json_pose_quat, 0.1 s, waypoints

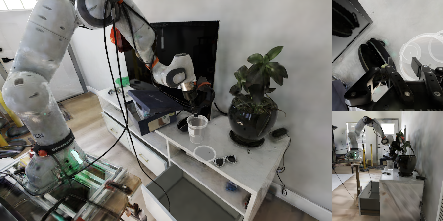R 555 -362 653, 11 -19 -98, -89 -46 -1, 42. Camera -203 -629 1168, 73 45 -52, 48 -88 -9
{"arm": {"position": [0.555, -0.362, 0.653], "rotation": [0.053, 0.848, -0.519, 0.098], "gripper": 0.042}}

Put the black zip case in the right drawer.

{"arm": {"position": [0.540, -0.330, 0.674], "rotation": [0.053, 0.850, -0.517, 0.087]}}
